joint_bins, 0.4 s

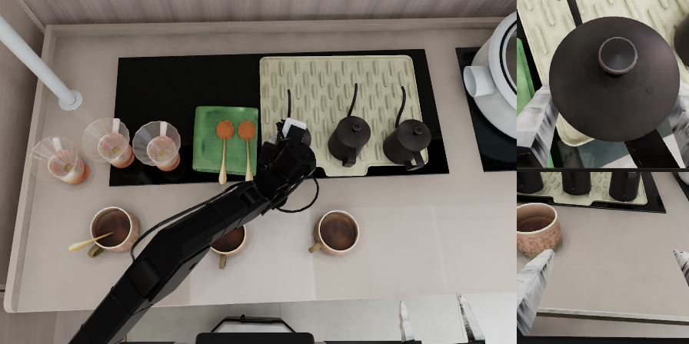R joints 0 2 -2 2 4 -3, 130 -322 136, 98 7 -17, 7 -100 4, 101. L joints -49 142 -116 7 25 -13, 465 -87 68, 76 -28 -59, -35 -94 -1, 74. Camera 154 -1 853, 30 -1 -95, 0 -100 1

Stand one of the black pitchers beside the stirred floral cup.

128 128 128 128 128 128 255 127 128 102 157 129 127 84
